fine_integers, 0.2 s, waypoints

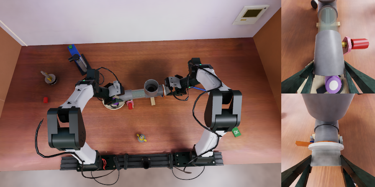R 361 -140 83, -2 71 -70, 99 9 6, 54. L 337 122 80, 7 -71 -71, -100 -9 0, 58. Camera 37 15 903, 35 0 -94, -4 -100 -1
36102,-14041,8306,-16523,-18645,-7590,5384,33672,12217,7951,18521,-16858,7696,5794

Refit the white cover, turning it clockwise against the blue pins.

36747,-12995,8351,-16259,-17770,-6934,4256,32732,13075,5629,19341,-16910,6437,4688
